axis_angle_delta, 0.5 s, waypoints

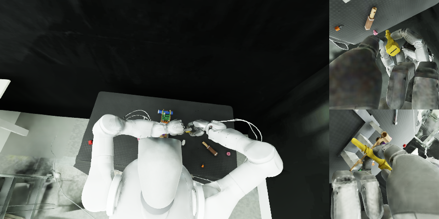R 398 -169 189, -30 52 -80, -95 -22 22, 9, tips -38 -88 191, -36 -102 191, -21 -77 97, -3 -80 91, 17 -87 79. L 398 -147 210, 27 -59 -76, 35 -67 65, 27, tips -44 83 194, -42 116 194, -20 80 100, 0 82 92, 19 85 84. Camera 52 -12 1242, 43 2 -90, 10 -99 2

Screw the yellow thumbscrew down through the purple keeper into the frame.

right position: 0.0 0.0 0.0; gripper: 0.0; middle: 0.0 0.0 0.0
left position: -0.1 -0.1 0.1; rotation: -0.55 0.83 -0.10 0.6; gripper: 2.3; thumb: 0.0 0.0 0.0; index: 0.0 -0.1 0.0; ring: 0.0 0.0 0.0; little: 0.0 0.0 0.0
